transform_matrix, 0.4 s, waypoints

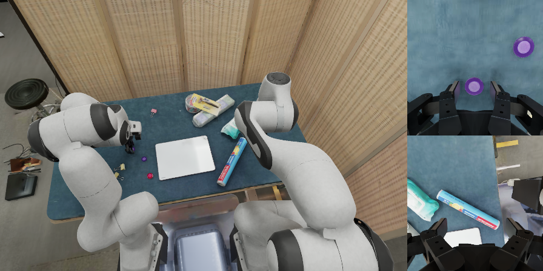R 337 -252 327, 3 -3 -100, -100 0 -3, 85. L 462 361 26, -1 0 -100, -99 -15 1, 45. Camera -193 -12 1140, 55 -2 -84, -2 -100 1
right matrix: 0.003 -1.000 0.031 0.337 -1.000 -0.003 -0.025 -0.252 0.026 -0.031 -0.999 0.327; gripper: 0.085
left matrix: 0.155 -0.988 -0.006 0.462 -0.988 -0.155 0.000 0.361 -0.001 0.006 -1.000 0.026; gripper: 0.045

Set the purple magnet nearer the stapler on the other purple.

left matrix: 0.155 -0.988 -0.005 0.464 -0.988 -0.155 0.000 0.361 -0.001 0.005 -1.000 0.023; gripper: 0.000
